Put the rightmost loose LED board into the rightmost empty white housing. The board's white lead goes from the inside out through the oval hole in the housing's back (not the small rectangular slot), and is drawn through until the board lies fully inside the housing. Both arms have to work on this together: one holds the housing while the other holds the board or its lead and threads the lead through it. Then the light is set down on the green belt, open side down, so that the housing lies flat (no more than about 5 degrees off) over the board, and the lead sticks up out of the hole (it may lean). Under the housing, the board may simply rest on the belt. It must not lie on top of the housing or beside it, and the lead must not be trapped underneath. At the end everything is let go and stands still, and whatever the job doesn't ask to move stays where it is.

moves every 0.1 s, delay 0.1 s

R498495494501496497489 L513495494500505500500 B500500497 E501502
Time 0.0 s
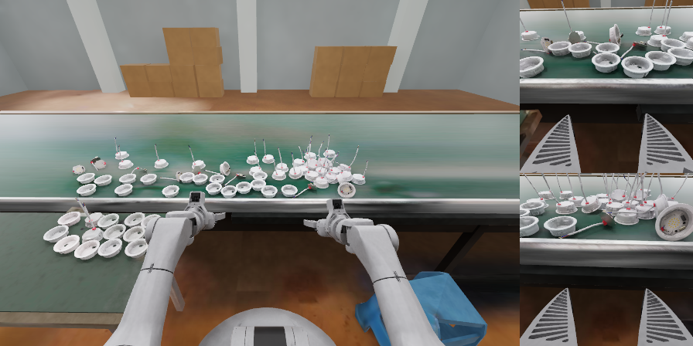C533 R563663409499566575600500502119e555604261 L446658412497563578600500503118e438603264 E500533

R496491489501492493489 L527491488500511500500
R499491485501491492495 L530492484500513500500
R500491484501491492488 L529493483499512500494
R499492483501491491488 L531492482499512500494
R499492484501491491500 L530491483500512500500
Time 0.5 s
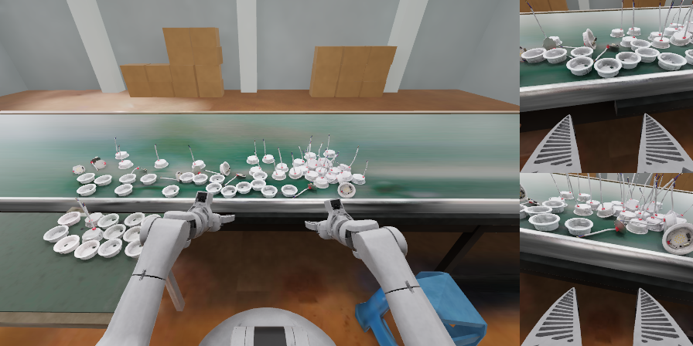C533 R560658404495564577598489516097e561605255 L459654407512563577599500485114e433602262 E500533

R499492484501491492489 L530492483499512500500
R499492484501491492489 L531492483499513500500
R499492485501491491495 L530491484500513500500
R499492485502491491488 L529491484500512500492
R499491484502491491488 L531491483499512500492
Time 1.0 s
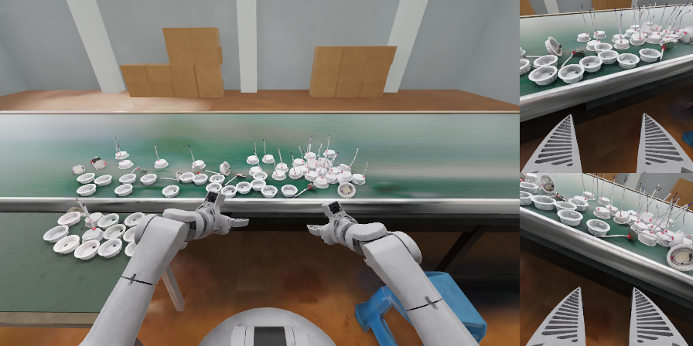C533 R558653396491563577591473532075e573605248 L477649398530563572592500461108e425600261 E500533

R497490485501490492500 L530491484499512500500
R497489486501490492489 L530489485500512500500
R499490485502491491489 L531488485500513500500
R498492485502491492495 L530488485500513500500
R496491485501491492488 L529488486500512501492
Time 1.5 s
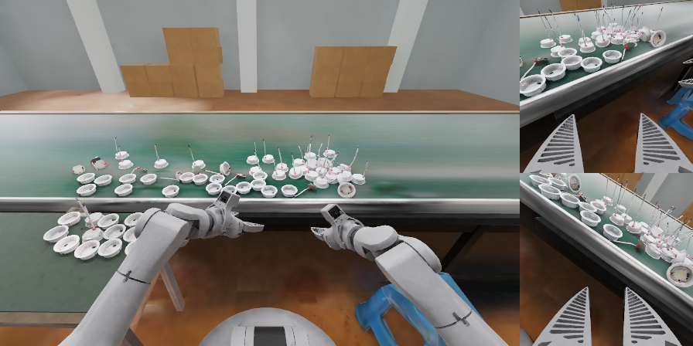C533 R556647389487562577580460545057e585603243 L493644390545564562581499442104e420597264 E500533

R496489486502490491488 L530489486500512500492
R498491487502491492500 L528489488500511500500
R498495491501494495500 L517491493501507500500
R497495492500495496489 L514491494501506500500
R497494493501495496489 L516493493500507500500
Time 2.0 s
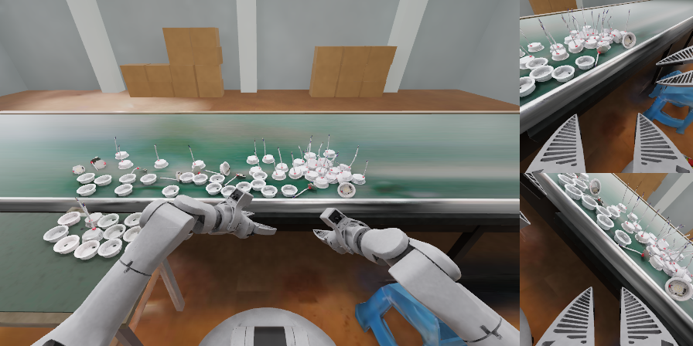C533 R554643384483562577568451554038e595599240 L505641384554564554571500429096e417594270 E500533

R499496493501496496495 L516492494500506499500
R498497493501496497500 L512493496500505499500
R497496495501497498500 L511495495500504500500
R499497496500498498500 L509496497501503500500
R499497497500498498500 L507497497500503500500
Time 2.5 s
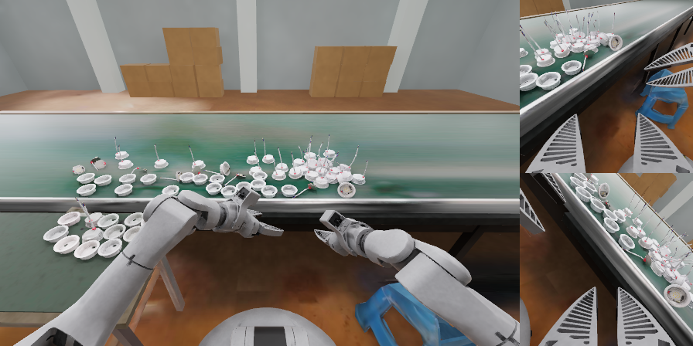C533 R553641381482562576563448557032e599597238 L510639381558564550565500424096e416592273 E500533

R500498498 L507496497
R500498498501498498500 L506497498500502500500
R500498498 L506498496500502499500
R499498497 L506497497500503499500
R499498498500499499500 L505498497e496496504
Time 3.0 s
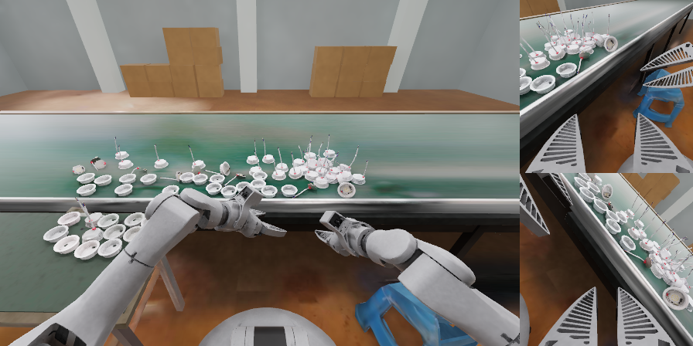C533 R553640380482562576561446558032e600596238 L513638380560564548563500422096e416591274 E500533

L503498499
L501498501
L501498500
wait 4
B505499500
B510498500
B515497500
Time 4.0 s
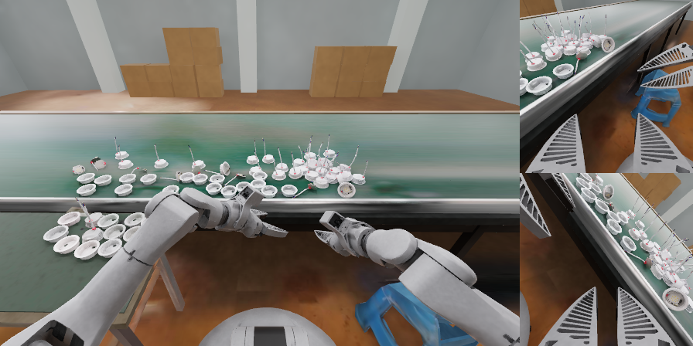C533 R553640380482562576560446559032e601596239 L513638380561564547561499421096e415591275 E500533

B519496500
B520495500
B521495500
B521494500
B521494500
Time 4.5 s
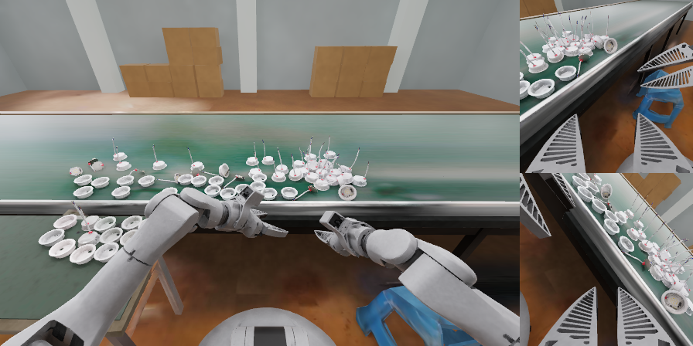C532 R555638380482562576560446559032e603593239 L516635380561564547561499421096e417588275 E500533

B521494500
B521494500
B521494500
B521494500
B521494500
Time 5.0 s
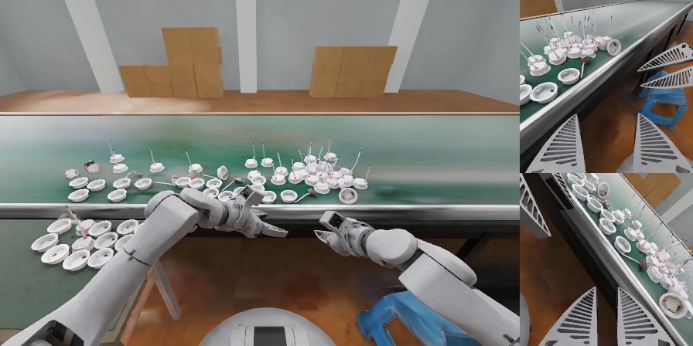C533 R553642377481562576559446559032e601598235 L514640376561564547562499421096e415593271 E500533

B521494500
B521494500
B521494500
B521494500
B521494500
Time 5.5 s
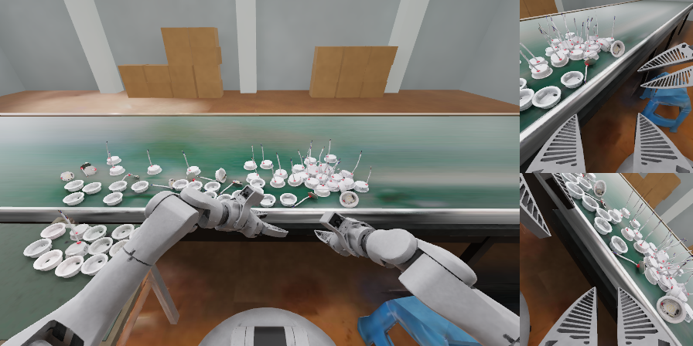C533 R554641375483562576561446558032e599596233 L514638375562564546560499420096e414591272 E500533

B521494500
B521494500
B521494500
B521494500
B521494500
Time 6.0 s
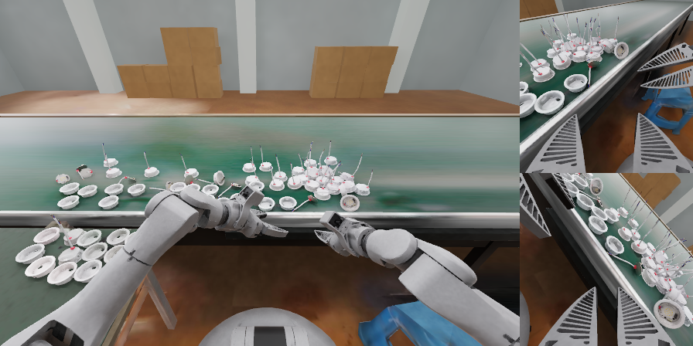C532 R553639382481562576560446559032e601595241 L514637382561564547562499421096e415590277 E500533

B521494500
B521494500
B521494500
B521494500
B521494500
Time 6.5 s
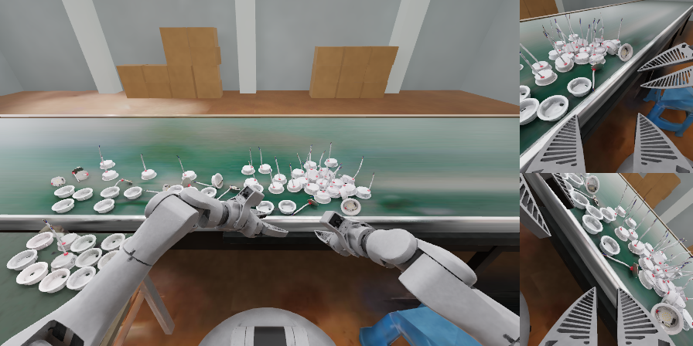C532 R553637381481562576559446559032e602593239 L514635380561564547562499421096e416588275 E500533

B521494500
B521494500
B521494500
B521494500
B521494500
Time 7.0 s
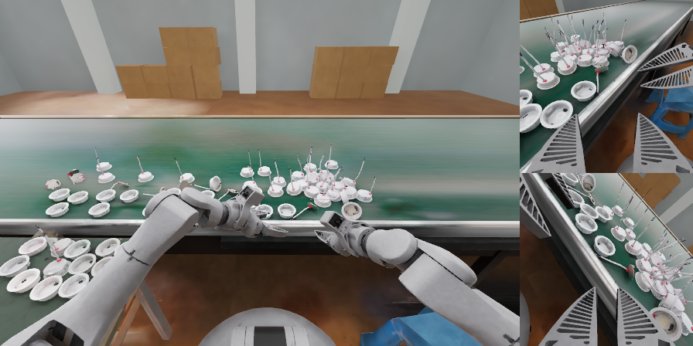C533 R553641380481562576560446559032e601596238 L514638379561564547562499421096e415591274 E500533

B521494500
B521494500
B521494500
B522494500
B522494500
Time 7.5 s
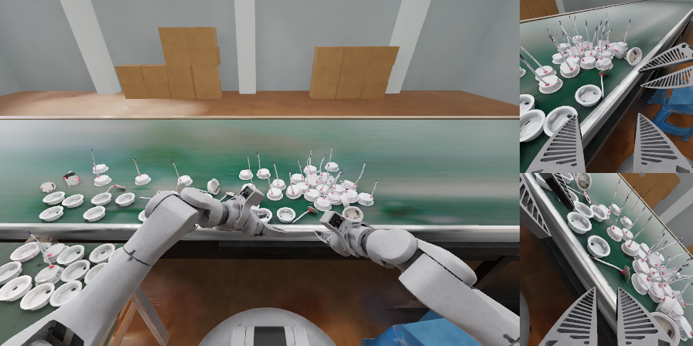C533 R553635375482562576560446559032e601590234 L514632375561564547561499421096e415585270 E500533

B522494500
B521494500
B521494500
B521494500
B521494500
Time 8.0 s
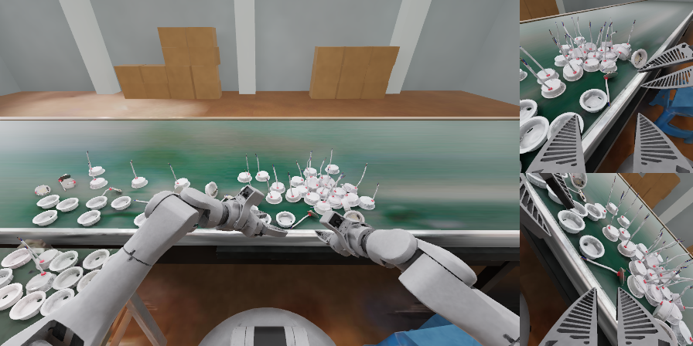C532 R551636380483562576561446558032e597592238 L512633381562564546560499420096e411587277 E500533

B521493500
B521493500
B521494500
B521494500
B521494500
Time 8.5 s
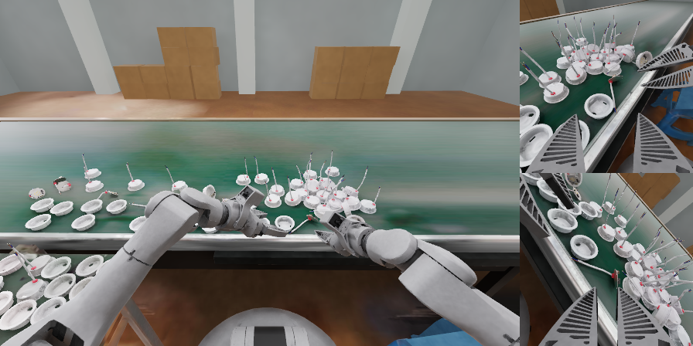C533 R553640380482562576560446559032e601595238 L514637380561564547561499421096e415590275 E500533

B521494500
B516495500
B511496500
B507497500
hold
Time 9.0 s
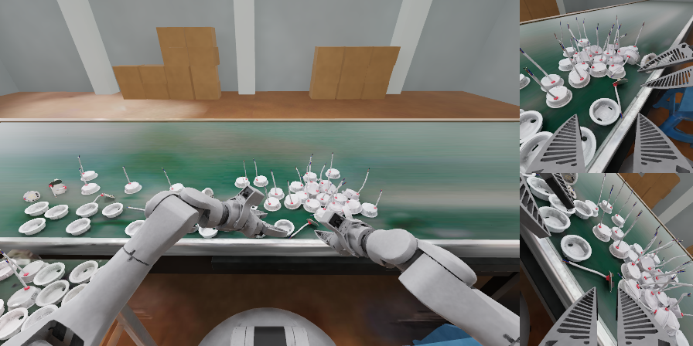C533 R557639379481562576559446560032e606594238 L518636378560564547562499422096e420589272 E500533

hold
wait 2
R500508512502496502500
R500516525503493504500
R500519526503493505500
R498513521502497503495
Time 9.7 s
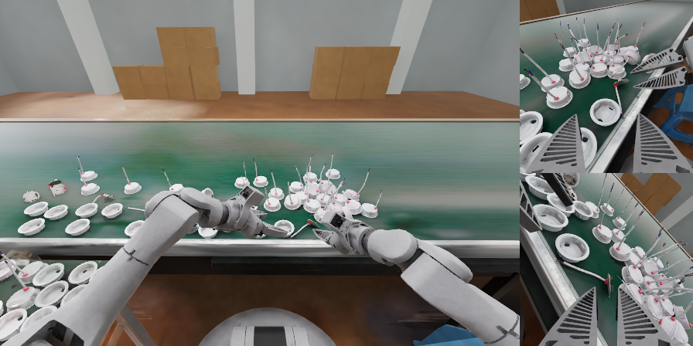C533 R554642385475559577558446561032e601593239 L515635379561564546561499421096e415589275 E500533

R496510517501499501495
R495504511500500501490
R499498506501500500490
R500499502500500500490
R500501500500500500492
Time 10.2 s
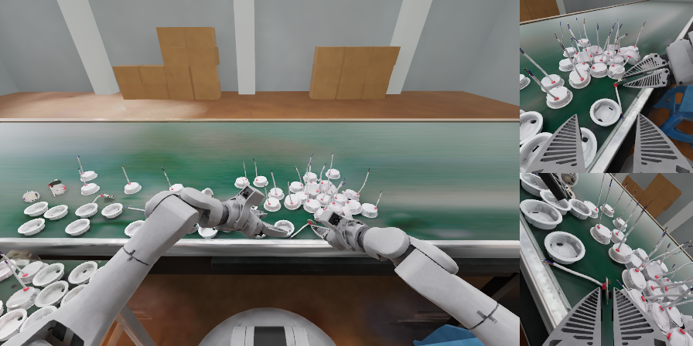C533 R552645391473558577558446561014e599594243 L515635379561564546561499421096e415589275 E500533

R501501500500500500493
R501501500500500500495
R500500500500500500495
hold
hold
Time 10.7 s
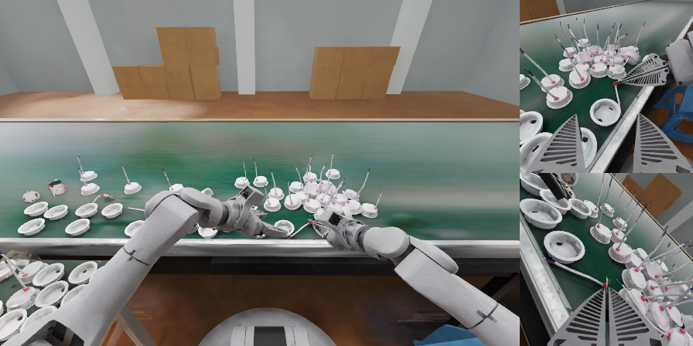C533 R553646391473558577558446561001e599594243 L515635379561564546561499421096e415589275 E500533

hold
R504496495500500500505
R509492489
R512482491504495499500
R512475494508491497500
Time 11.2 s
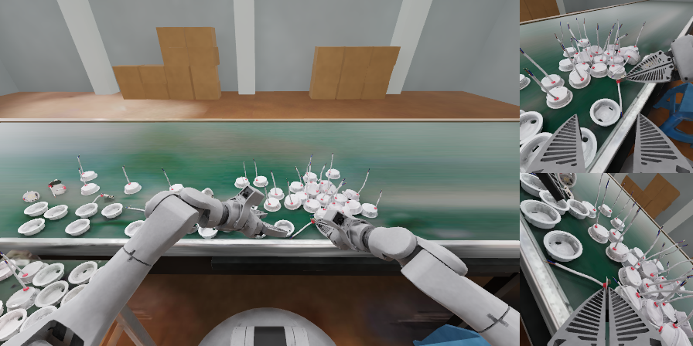C533 R556642389473557577557445561001e601593241 L515635379561564546561499421096e415589275 E500533

R508483496506493497500
R499489495505493497500 L506506506
R496485499507492497500 L511510511
R497486500508492497500 L511510513
R499493500505495498500 L505504510
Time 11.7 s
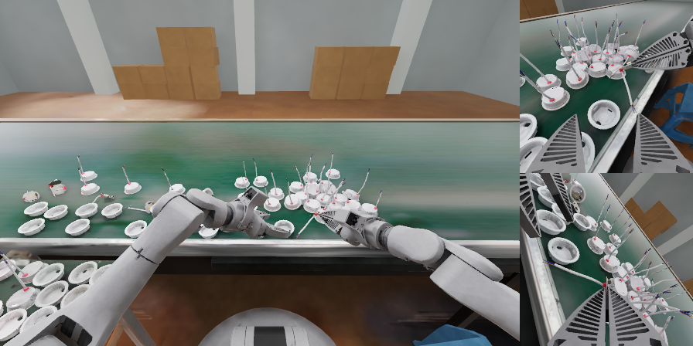C533 R556632388463547580544433560001e609588236 L518639382562564546560499420096e417589277 E500533

R500494499503496498500 L504504508
R500491501504496498500 L504505508
R499492501504496498500 L505505507e502497508
R500494500504497498500 L504504507501500501500e501497507
R500494500503497498500 L502503505
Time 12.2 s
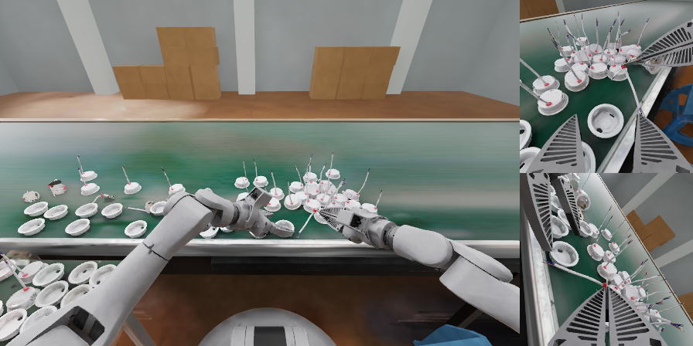C533 R556628388459544580538428558001e611586236 L521641384562564546560499420096e419588280 E500533

R500496500502498499500 L501503505
R500495501502498499500 L502503505
R500495501503498499500 L502503505
R501494501503498499500 L502503505
R501497500 L500502504
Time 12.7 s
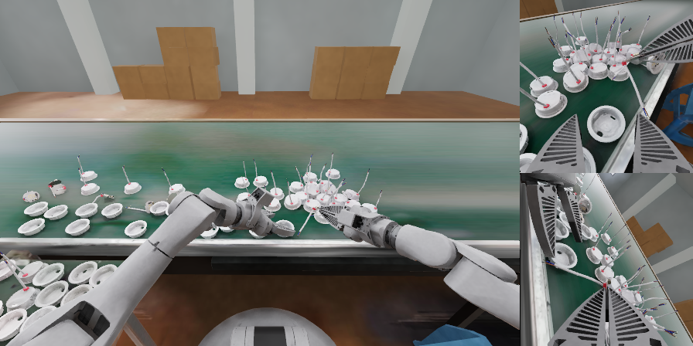C533 R555627388457541580535426557001e612585236 L522642386562564546560499420096e420588282 E500533

L499501502
hold
L499501502
hold
hold
hold
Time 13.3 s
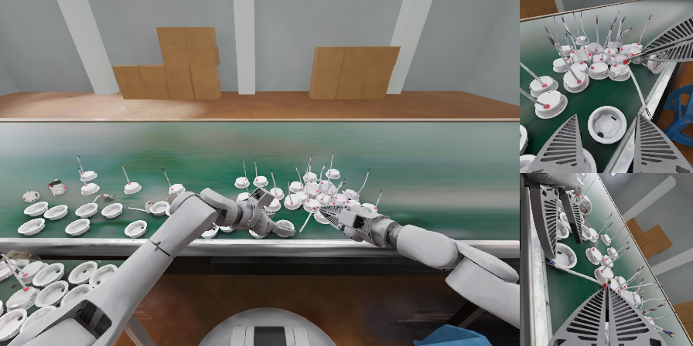C533 R555626388457541580535425557001e612584236 L523642386561564546560500420096e421588282 E500533

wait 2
R494490501505494498500 L504508503
R488480501509489496500 L508517507499500500500
R485475502511487496500 L506516505
R485474503512487496500 L501511503
R485475502511487496500 L500506500500499500495
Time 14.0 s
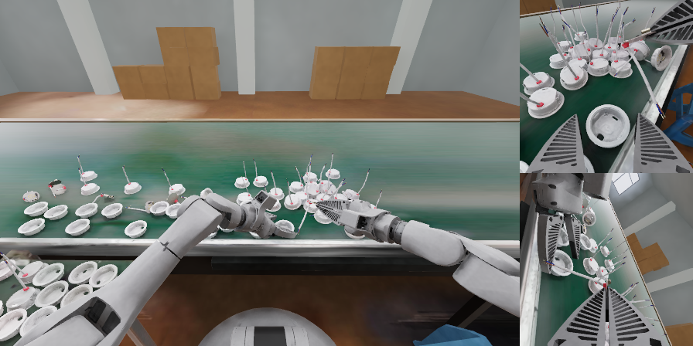C533 R550618389445532577521416550001e615582240 L525648389561564546560499420096e423588283 E500533

R485474502511487496500 L500503499500499500495
R485473503512487495500 L500502498500500500490
R485473504512487496500 L500501498500500500490
R485472504512487496500 L500501498500500500490
R485471504512487496500 L500501498500500500490
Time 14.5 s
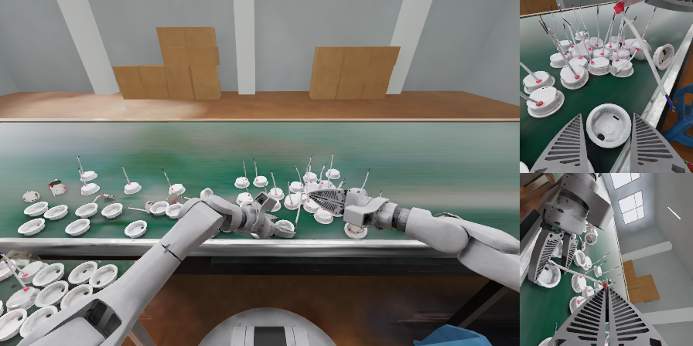C533 R542608388432524569505407537001e616581249 L525649389561564546561500421080e423589283 E500533

R485471504512487496500 L499488499500500500490
R486470505513487496500 L499475500500500500490
R485469505513487497500 L503467496498506496495
R484468504512487497500 L508464490497513493495
R484468504512488497500 L505463492497515493495
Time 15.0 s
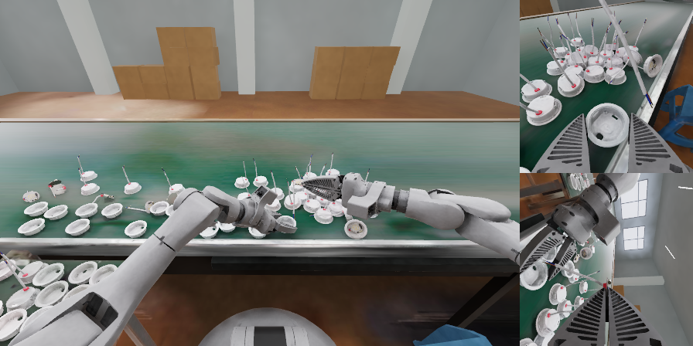C533 R535596389418517555490402516001e614579264 L526640386566563541555496417074e421586285 E500533

R484468505512488497500 L505462493497515492505
R483469504512487497500 L506462494498514492500
R483466504513487497500 L506462493498514492500
R489477504508492499500 L505471494498511494500
R495489503503497500500e503490509 L502480498499506496500
